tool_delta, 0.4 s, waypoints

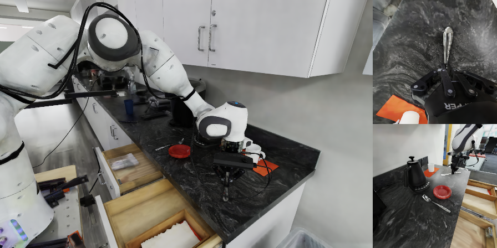R 176 511 613, 0 100 0, -97 0 23, 11. Camera 725, 1 37 93, 100 -2 0

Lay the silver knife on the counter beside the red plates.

R501500460500501499489
